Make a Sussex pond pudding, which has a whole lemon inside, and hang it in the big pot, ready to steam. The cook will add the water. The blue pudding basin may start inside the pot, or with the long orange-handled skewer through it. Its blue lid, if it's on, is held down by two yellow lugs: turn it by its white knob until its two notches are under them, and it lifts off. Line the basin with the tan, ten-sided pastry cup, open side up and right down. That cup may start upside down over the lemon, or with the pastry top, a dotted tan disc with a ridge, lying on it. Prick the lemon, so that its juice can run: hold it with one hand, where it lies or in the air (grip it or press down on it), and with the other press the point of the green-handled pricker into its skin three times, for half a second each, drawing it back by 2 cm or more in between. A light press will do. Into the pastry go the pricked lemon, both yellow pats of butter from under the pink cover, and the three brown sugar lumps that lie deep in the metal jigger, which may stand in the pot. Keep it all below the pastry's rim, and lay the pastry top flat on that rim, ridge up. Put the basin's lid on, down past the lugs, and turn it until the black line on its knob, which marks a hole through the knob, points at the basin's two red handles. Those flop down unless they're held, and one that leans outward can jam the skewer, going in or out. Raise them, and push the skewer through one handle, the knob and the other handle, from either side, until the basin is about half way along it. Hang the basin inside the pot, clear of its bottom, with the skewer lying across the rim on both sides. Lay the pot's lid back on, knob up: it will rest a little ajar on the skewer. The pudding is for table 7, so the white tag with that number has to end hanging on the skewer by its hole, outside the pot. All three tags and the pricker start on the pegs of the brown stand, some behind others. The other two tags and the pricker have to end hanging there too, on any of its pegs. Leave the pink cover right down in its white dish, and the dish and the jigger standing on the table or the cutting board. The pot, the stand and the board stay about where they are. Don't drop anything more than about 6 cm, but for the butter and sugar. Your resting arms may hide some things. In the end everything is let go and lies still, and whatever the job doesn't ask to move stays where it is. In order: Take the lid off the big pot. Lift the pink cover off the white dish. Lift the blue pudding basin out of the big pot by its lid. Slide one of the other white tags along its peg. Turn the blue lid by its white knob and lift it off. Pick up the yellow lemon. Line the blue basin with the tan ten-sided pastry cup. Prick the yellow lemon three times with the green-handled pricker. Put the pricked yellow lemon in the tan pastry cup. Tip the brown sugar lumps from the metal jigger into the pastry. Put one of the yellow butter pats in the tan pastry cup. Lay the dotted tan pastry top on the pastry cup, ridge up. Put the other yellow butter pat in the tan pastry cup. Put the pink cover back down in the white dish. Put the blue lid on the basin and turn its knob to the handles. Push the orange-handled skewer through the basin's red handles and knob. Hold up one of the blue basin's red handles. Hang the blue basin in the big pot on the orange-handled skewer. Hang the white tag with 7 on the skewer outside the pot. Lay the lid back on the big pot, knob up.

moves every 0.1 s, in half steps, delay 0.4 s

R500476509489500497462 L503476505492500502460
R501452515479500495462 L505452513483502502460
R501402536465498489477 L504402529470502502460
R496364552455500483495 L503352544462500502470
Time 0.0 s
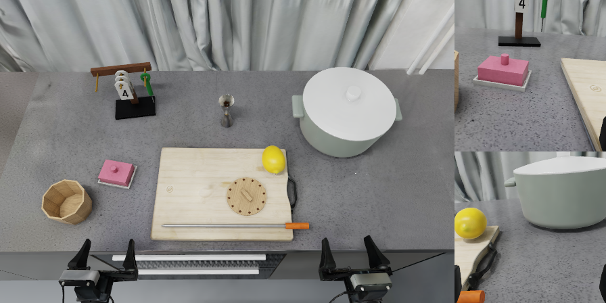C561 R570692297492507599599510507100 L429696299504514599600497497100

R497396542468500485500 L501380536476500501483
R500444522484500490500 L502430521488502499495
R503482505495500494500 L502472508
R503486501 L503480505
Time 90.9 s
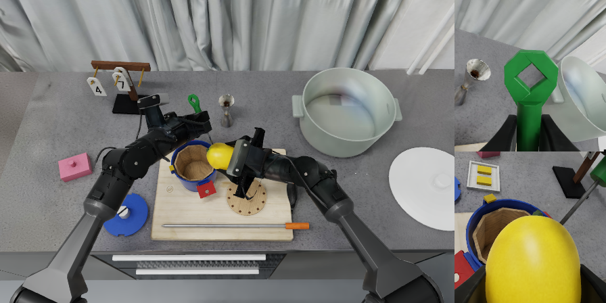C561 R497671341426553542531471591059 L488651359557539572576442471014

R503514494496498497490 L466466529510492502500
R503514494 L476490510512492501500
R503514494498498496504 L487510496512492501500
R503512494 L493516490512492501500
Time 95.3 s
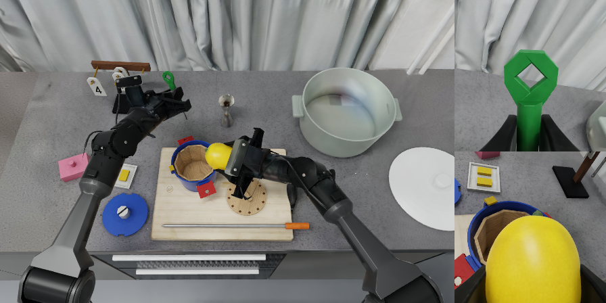C561 R495671340429555543536475590059 L466652380534530589591466477014

R468500530477552499490 L442518535526486525500
R458502527473560496504 L436536538527486526500
R458502528473564496500 L448570534523490522500
R465500527478558496500 L466596525515494519500
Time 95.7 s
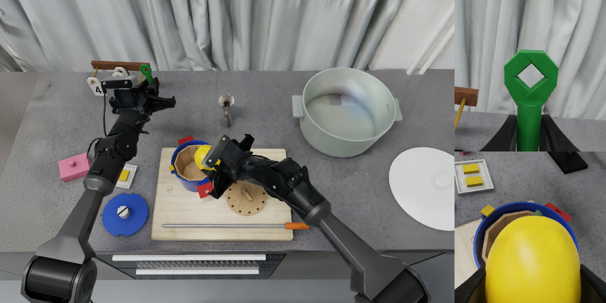C561 R489673340442565548557490582059 L453655389516517597598487486014

R479496525488540495490 L483602516510500511500
R492490524495528496490 L494594510508502507500
R505484522505516497504 L496564513509504504500
R509480522512508496500 L494540519509504504500
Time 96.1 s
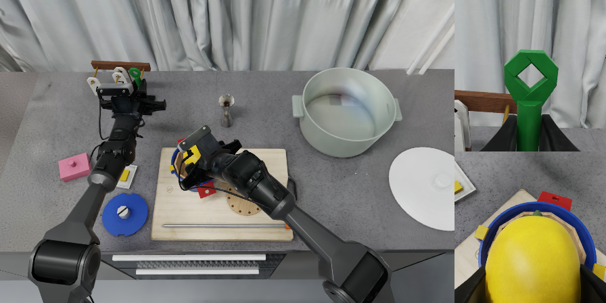C561 R480676341459577549580504560059 L443668395507510599600497494014

R511476521514504497490 L493512522511506503500
R512474523517502498490 L493494522511506503500
R512476523517502498504 L498474514511506503500
R511476521517502498500 L504464507511504503500
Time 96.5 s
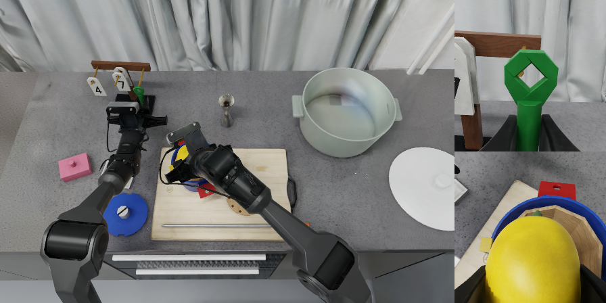C561 R478678342466582546586507550059 L441684397506511599600499494014

R507478519515500499500 L509462500511504503500
R505482513509500500490 L511464499511506503500
R504488507 L511466499510504502500
R501494502503500501504 L511466499510504502500
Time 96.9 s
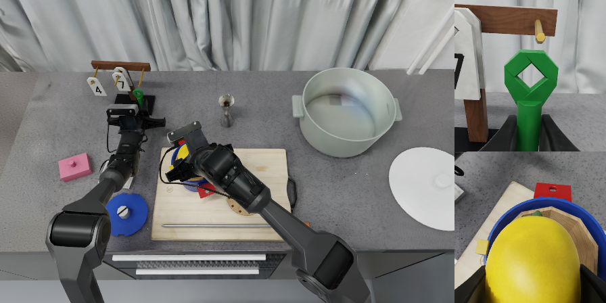C561 R479677343468581549587505550059 L438689401506511599600500494014

R501494502 L508468498508504503500
R500496500 L508474498507504501500
R500500500500500500490 L505480497
L502484499
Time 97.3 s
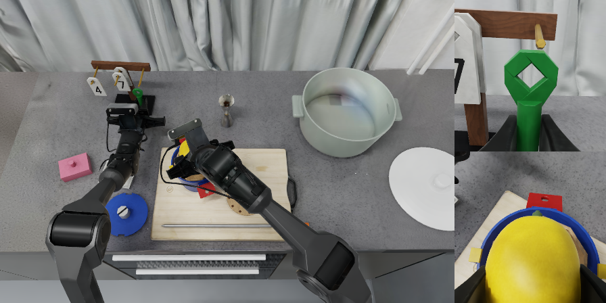C561 R479676344468580551587503550059 L438689401506510599600500494014

R500504500500500500504 L499490498
hold
R500502500500500500490
hold
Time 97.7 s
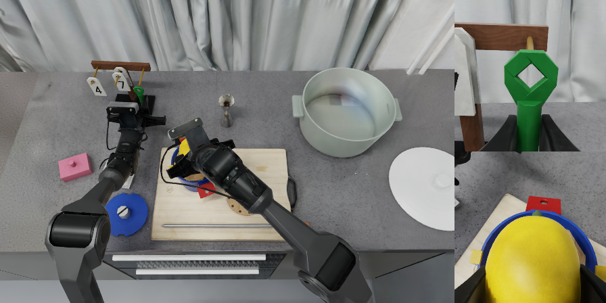C561 R479675345467579552587503550059 L439686401508508599600501492014

R500498500500500500504
hold
hold
R498518510498500496490 L501504506
